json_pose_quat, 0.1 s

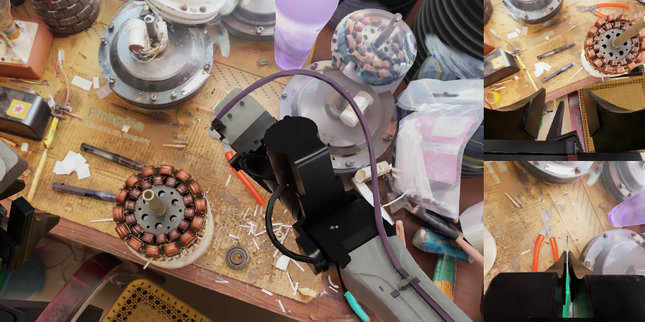R 386 58 82, 53 64 -56, 85 -44 29, 2. L 184 279 177, 74 -27 -62, -35 -93 -2, 60. Camera 153 -3 748, 28 11 -95, 35 -94 0
{"right": {"position": [0.386, 0.058, 0.082], "rotation": [0.122, -0.717, -0.515, -0.455], "gripper": 0.002}, "left": {"position": [0.184, 0.279, 0.177], "rotation": [0.069, 0.885, -0.167, 0.430], "gripper": 0.060}}

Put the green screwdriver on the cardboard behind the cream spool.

{"right": {"position": [0.412, 0.093, 0.072], "rotation": [0.112, -0.723, -0.502, -0.461], "gripper": 0.000}, "left": {"rotation": [0.070, 0.884, -0.166, 0.431]}}
